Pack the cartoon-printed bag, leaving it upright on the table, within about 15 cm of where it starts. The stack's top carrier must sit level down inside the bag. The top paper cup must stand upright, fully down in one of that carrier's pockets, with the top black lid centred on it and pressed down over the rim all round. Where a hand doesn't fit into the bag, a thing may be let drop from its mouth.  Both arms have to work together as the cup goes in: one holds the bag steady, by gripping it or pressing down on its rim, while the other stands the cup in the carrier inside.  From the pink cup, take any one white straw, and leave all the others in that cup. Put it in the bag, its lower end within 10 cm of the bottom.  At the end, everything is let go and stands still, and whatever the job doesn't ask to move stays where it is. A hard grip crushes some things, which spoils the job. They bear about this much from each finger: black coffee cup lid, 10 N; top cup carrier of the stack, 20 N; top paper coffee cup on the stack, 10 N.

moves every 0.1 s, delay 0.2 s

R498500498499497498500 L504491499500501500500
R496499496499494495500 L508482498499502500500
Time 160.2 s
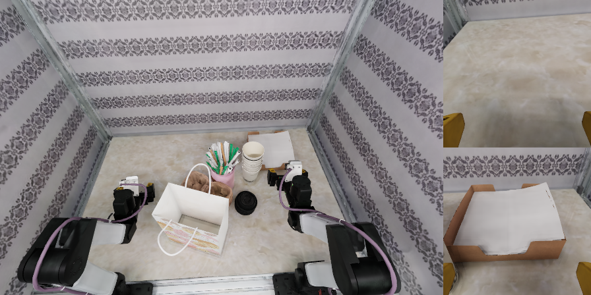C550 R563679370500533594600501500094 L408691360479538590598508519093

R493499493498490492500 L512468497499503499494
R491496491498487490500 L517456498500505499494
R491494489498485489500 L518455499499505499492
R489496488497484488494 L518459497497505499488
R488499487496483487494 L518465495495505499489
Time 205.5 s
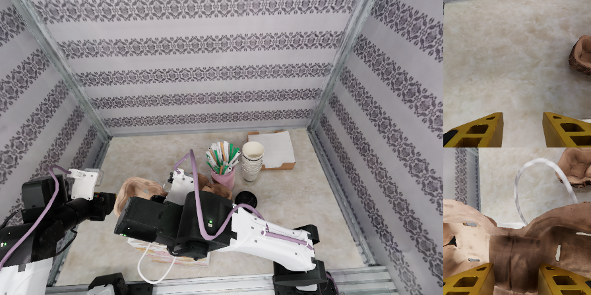C550 R461621304455572553583556496030 L414638321506571570600498493030

R495512496500497495500
R495512496500497495500
R495512496500497495500
R496512496500497495500
R496511498500498496500
R497507499
R497502500
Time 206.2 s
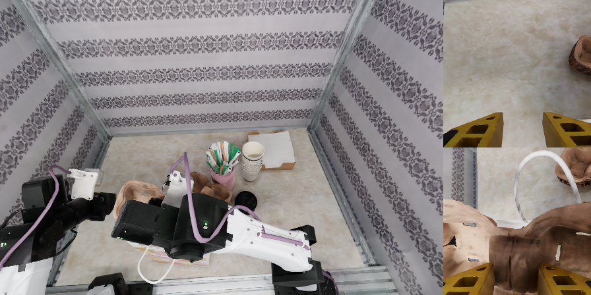C550 R461623303456573552585552498030 L414638321506571570600498493030

R497500500
R498499500
R498499500
R498499500
R498499501
R498499501
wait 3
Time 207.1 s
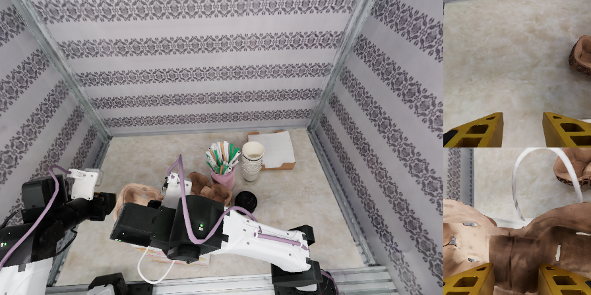C550 R460625303457574552586551499030 L414638321506571570600498493030

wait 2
R501504500
R501510500499500499500
R502519500
R504514500499500502500
R506508500500501505500
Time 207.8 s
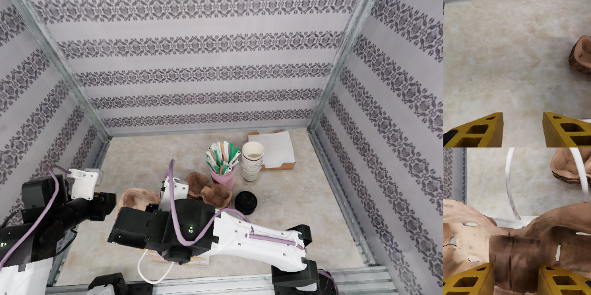C550 R459631303461577551589546499030 L414638321506571570600498493030

R505501501500501508500
R505499501501501508500
R505498501501501508500
R505496500501501508500
R507494499501501508500
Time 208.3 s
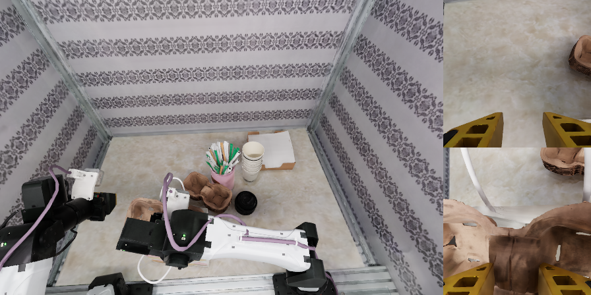C550 R459643303464579550591542499030 L414638321506571570600498493030

R508492497501501507500
R509491496500501507500
R508490495500501507500
R509490494499501506500
R509490494498501506500
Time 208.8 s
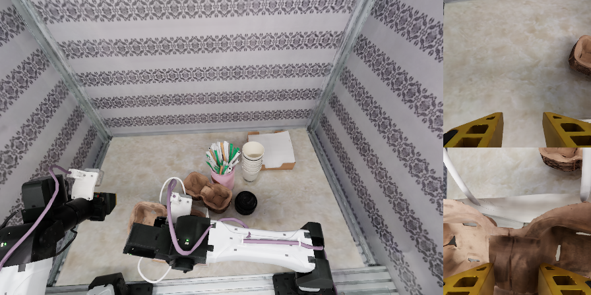C550 R460648302463578550590543499030 L414638321506571570600498493030

R510491494497501506500
R510492494496500505500
R509491495494500505500
R508492496493500504500
R508493497492500504500
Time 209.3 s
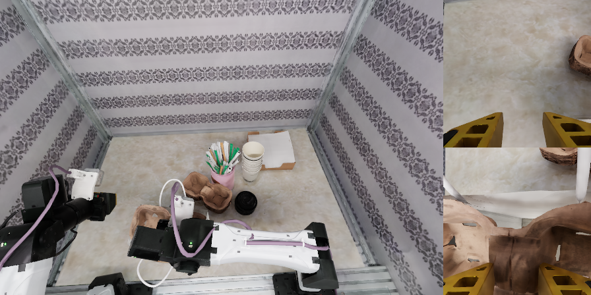C550 R461650301461579547590544499030 L414638321506571570600498493030

R509495497492500503500
R510496498491500502500
R510498499491501501500
R510498499492501500500
R510498500492501499500
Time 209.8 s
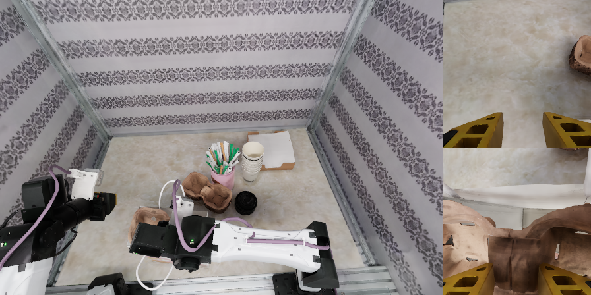C550 R460651299459582540589545498030 L414638321506571570600498493030

R510499500492501498500
R510499503493501497500
R508499504494502496500
R507501506495502495500
R507502506495502495500
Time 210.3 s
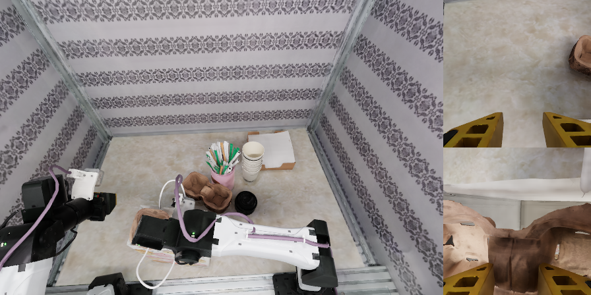C550 R461652299460585533589544495030 L414638321506571570600498493030

R509501504496502495500
R510498503497501497500
R509497501498501497500
R509497501
R509496502
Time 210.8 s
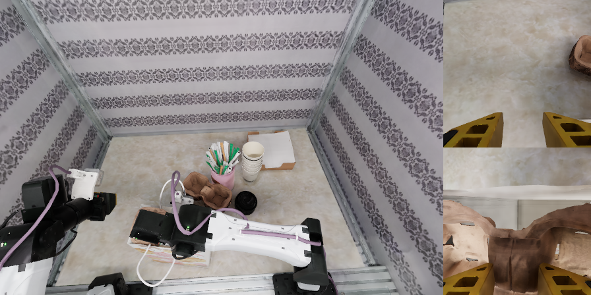C550 R460654300462587531591542493030 L414638321506571570600498493030

R509496502
R507497502
R505499501
R504499500
hold
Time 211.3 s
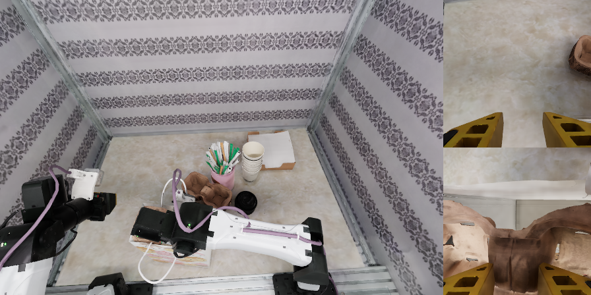C550 R462653301464588530591540492030 L414638321506571570600498493030

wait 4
R499499501
hold
R499500502
R499500502500501501500
R499500502
R498500501
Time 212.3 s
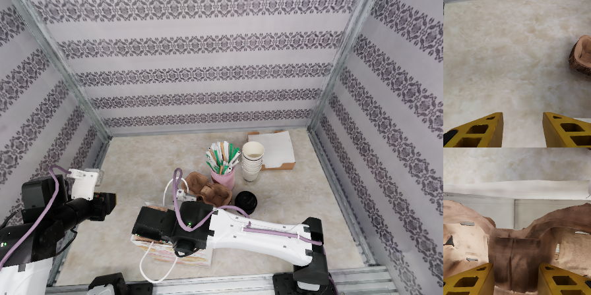C550 R463653301465589530592539491030 L414638321506571570600498493030

hold
hold
hold
hold
hold
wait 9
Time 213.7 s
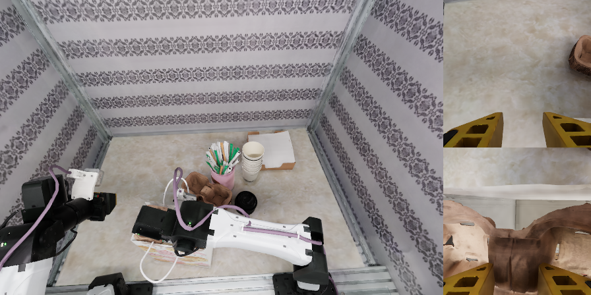C550 R463653301465589530591539491030 L414638321506571570600498493030

hold
R501501500500500500540
R501501500500500500540
R501501500500500500533
R501502500500500499511
R502502500500500499506
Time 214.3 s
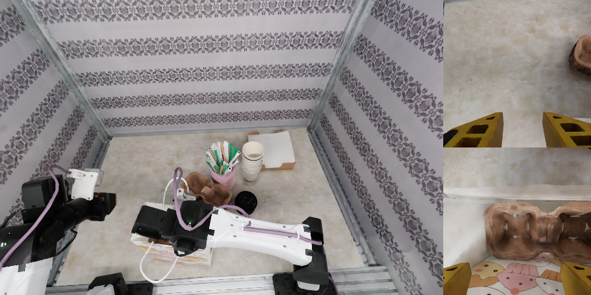C550 R462653301464588530591540491071 L414638321506571570600498493030

R502502500
R502502500
R502502500
R502502500
R502502500
R502501500
hold
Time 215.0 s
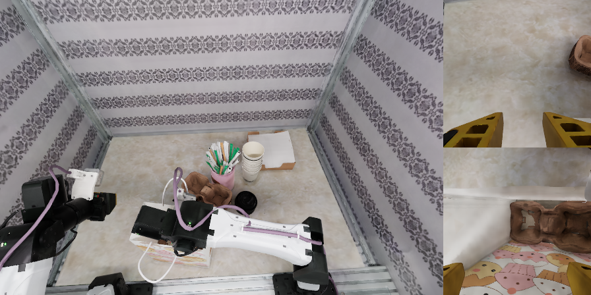C550 R462653301464588530591540491078 L414638321506571570600498493031

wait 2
R501492500
R501484500500500501500
R502469501501500503500
R503458502502500504500
R505465502
R513468505502500502505
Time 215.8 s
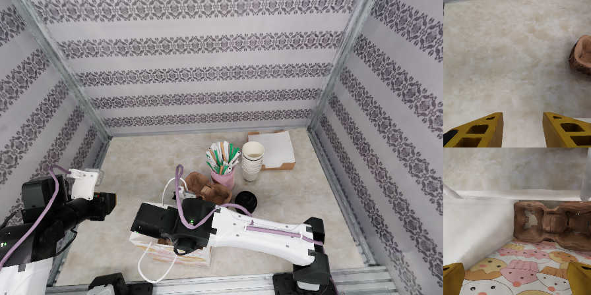C550 R462647301461587531590543491078 L414638321506571570600498493031

R520471508502500501505
R522469510503500502500
R526458512505498506500
R529453511506497508500
R531451511506496508500
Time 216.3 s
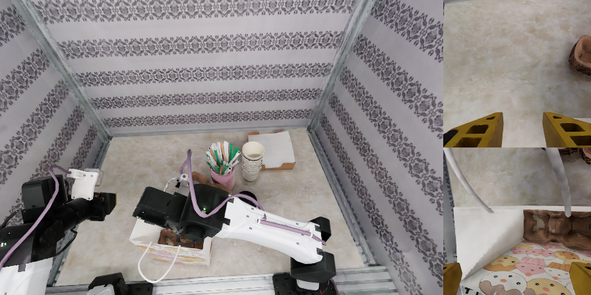C550 R465637305458585533587547489083 L414638321506571570600498493031

R535454514506493507507 L505496497498500501500
R536461517507491506507 L510491494496500501500
R531472514506490503500 L511489494496500501500
R529484515506487500500 L514485490494499501500
R525495517506484497500 L518484485492498502500
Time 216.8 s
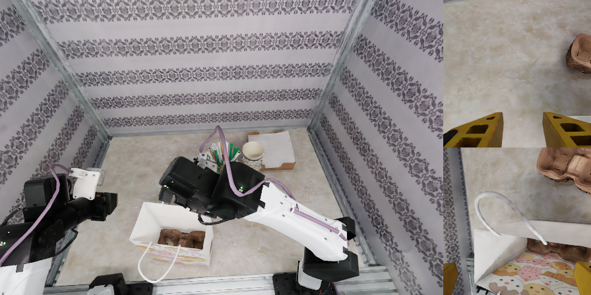C550 R476624314452579538584554493089 L416636321507572569600499491031

R524501520505484496500 L520483483491498502500
R522500522507482497500 L516492482493496502500
R520498522508480499500 L510503482495494501500
R521498523509479498500 L509509482496494501500
R520498524509478498500 L509512484499494501500
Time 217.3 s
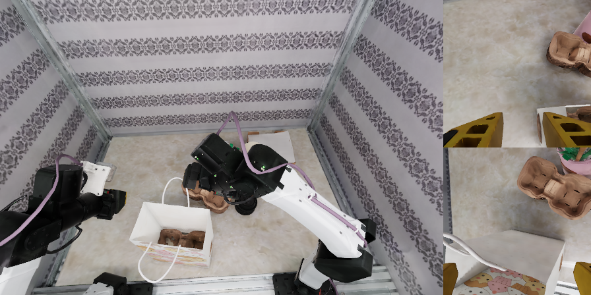C550 R488628325456583534589546502089 L426629318511575565599499485031

R519498525510478498500 L508516484502494501500
R519500524510478498500 L507518485503494501500
R519500524510478498500 L506515489505493500500
R519498525511477498500 L508513493507493499500
R519498526511477497500 L509512494507493498500
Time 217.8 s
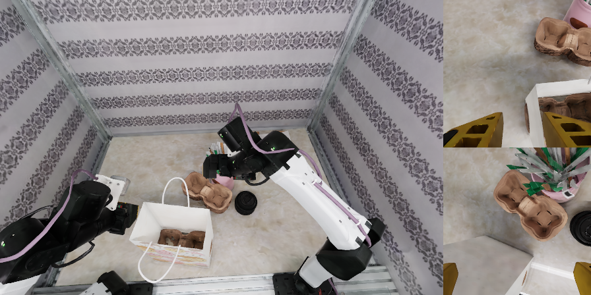C550 R500635338459586530591537518089 L434635311512576563598499482031

R518502527510477496500 L504506499507492498500
R517507529509477495500 L498500504506491498500
R516512531508478494500 L495497507505492498500
R516513532508478494500 L495498506504494499500
R516511532508478495500 L496499504503496500500
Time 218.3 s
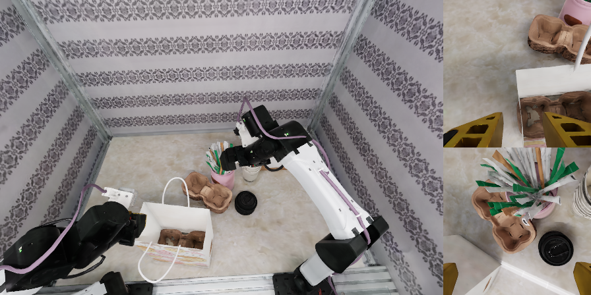C550 R512638349461587529589528537089 L439639307512574566599499483031

R516509533509478495500 L496500504503497501500
R516508535509478495500 L497500503502498501500
R516504536511478495500 L499500502
R515502534511480496500
R509498524509483498500
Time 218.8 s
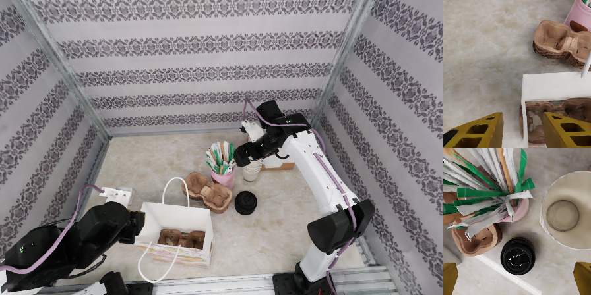C550 R523647362466591525583517553089 L438638308510572569599499487031

R505497521508485499500
R503496520508486499500
R503497519507487500500
R503498518506489500500
R501497515505490500500
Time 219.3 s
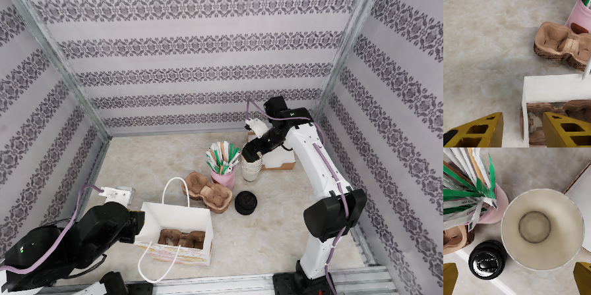C550 R530651370468591525576508565089 L437638309509571569599500487031

R499495513505491501500
R498495511504492501500
R499495510504492501500
R499496510503493502500
R499497509503493502500
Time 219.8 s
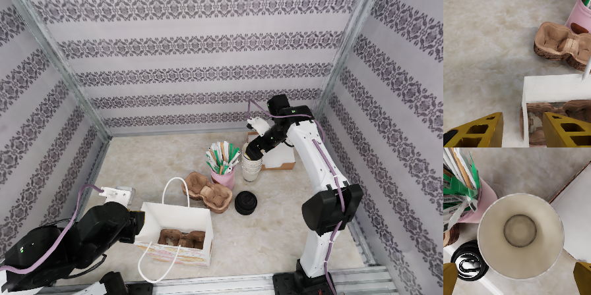C550 R533652375469592526571504570089 L437638309509571569599500487031

R497496507502494502500
R495495504502495502500
R493494503502495503500
R494494501501496503500
R494494501501496503500
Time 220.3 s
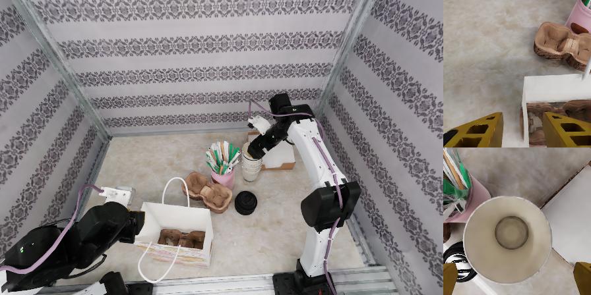C550 R534653377470592527569502572089 L437638309509571569599500487031

R493494501501496503500
R494496501501497503500
R496499500
R498500499
hold
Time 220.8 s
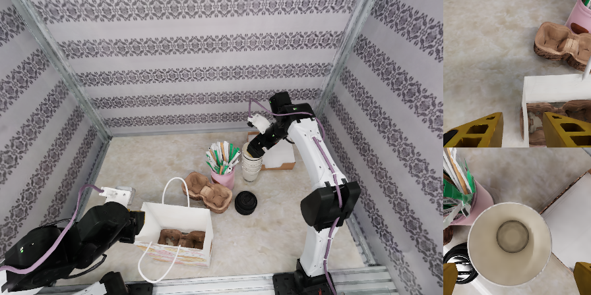C550 R533651378467590527567502574089 L437638309509571569599500487031

hold
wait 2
R501504499 L500503499
R502508498 L500507499
R503516496 L500514499500499500500
R503522495 L500517500
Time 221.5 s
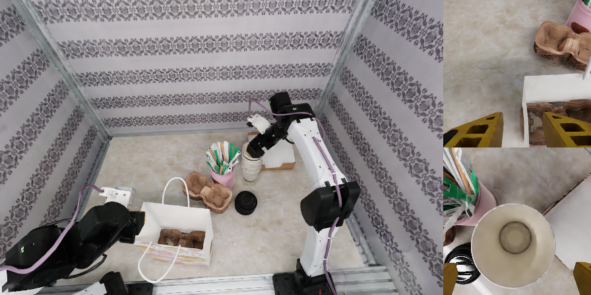C550 R533652377466590526567503575089 L437639309509572569599500487031

R502516497504500500500 L501515501501498498500
R501504500508500501500 L502510502502498497500
R498492506511500501500 L503506503502498497500
R495489508510500501500 L503505503503498498500
R493488510509500501500 L502502503502499498500
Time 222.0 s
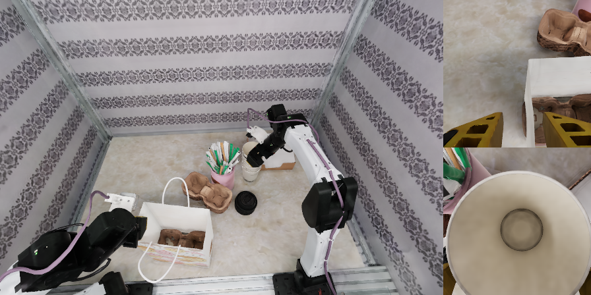C550 R534665375468593519567508574089 L437646308508573568599501488031

R492489509507500501500 L501498502503499498500
R493490508506501501500 L500496503503498498500
R491490509506501501500 L500496502
R489490511506501500500 L499497503
R488491512505500500500 L499497502
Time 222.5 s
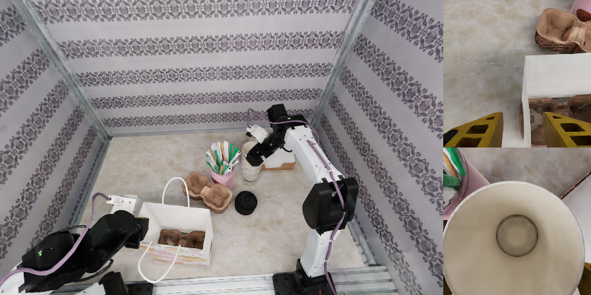C550 R533664376467592522567506574089 L437648308509573568599499488031

R490494511505501500500 L499497502
R493498508503502500500 L499498502
R495500505
R496500505
R496500505
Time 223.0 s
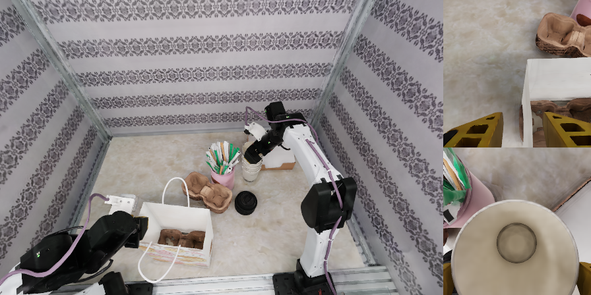C550 R531662378466591524566504575089 L437647308509571570599499489031

R496500505
R496500505
R498501503
R501502502
R503502501
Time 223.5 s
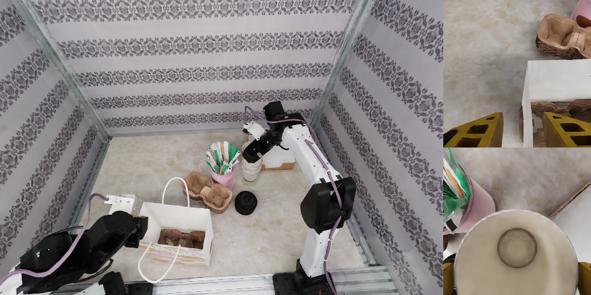C550 R530662379465590526566504575089 L437647308509571570599499489031

R503503499
R502503499
R501503498
R501501499
hold
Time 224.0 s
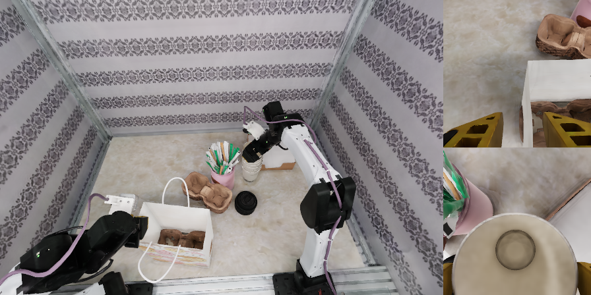C550 R530662380466590527567503574089 L437647308509571570599498489031

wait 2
R500499499500499500495 L500500499499500500495
R500499499500499500495 L501500499499500500495
R500499499500499500495 L500500499500501500495
R500499499500500500495 L500500500500501500495
R500499499500500500495 L500500500499500500495
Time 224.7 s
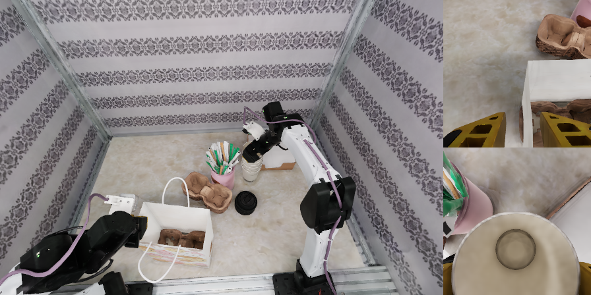C550 R530662380467590527567503574087 L437647308509571570599498489026

R500500499500500500509 L501501500499501500495
L501501499499501500495
L501501499499501500495
L501501499499501500495
L501501499499501500495
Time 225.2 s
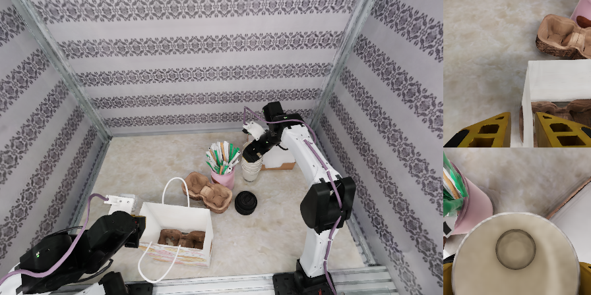C550 R530662380467590527567503574087 L437647308509571570599498489017

L501500500500501500495
L501500500500500500495
L500500500500500500495
L500500500500500500495
hold
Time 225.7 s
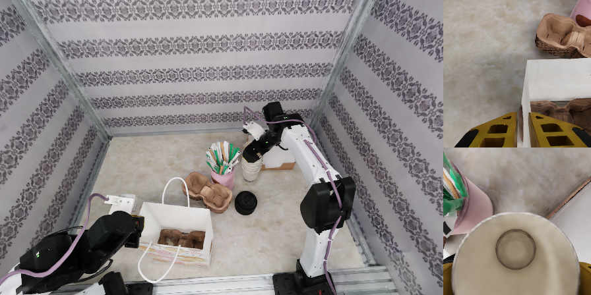C550 R530662380467590527567503574087 L437647308509571570599498489006

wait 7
R500494500
R500490499
R500479500
R500468500
R500456501
R501457499500500500500
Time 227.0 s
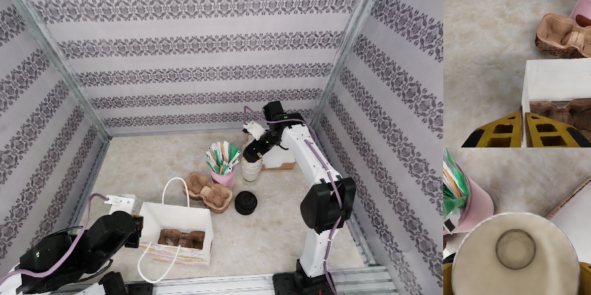C550 R530659379467590528567502574087 L437647308509571570599498489002

R502460492501500501500
R504462487503500502500
R504460483506500503500
R504451482511499504500
R497447473512499505500
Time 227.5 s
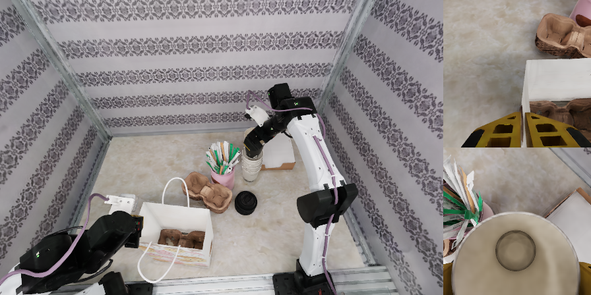C550 R530642379465588534567498574087 L437647308509571570599498489002

R490446465512498507500
R488456466509498506500
R482472464504498506500
R478483465500498506500
R476488462498499507500
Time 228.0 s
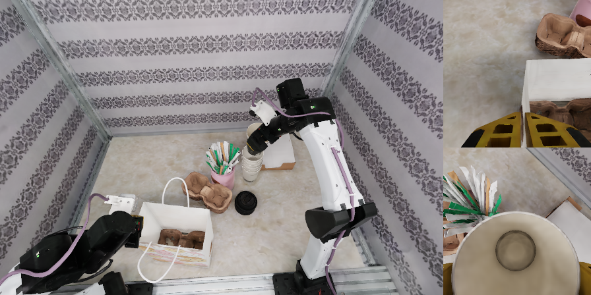C550 R529627369462582543567492574087 L437647308509571570599498489002

R482485473500500506500
R484481471501501506500
R483480469502501506500
R480483462500500506500
R486484471501501505500
